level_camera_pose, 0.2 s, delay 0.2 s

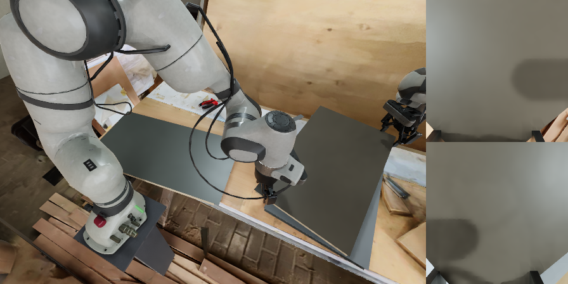R 758 643 570, -8 100 -1, -15 0 99, 75. L 178 652 327, 9 100 0, 14 -1 -99, 75. Camera 744, 0 76 65, 100 0 0
R689661392492600499485500599075 L545663332509600500514499401075

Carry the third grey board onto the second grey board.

R687661397488599495476502597036 L558662326513599502523499403036
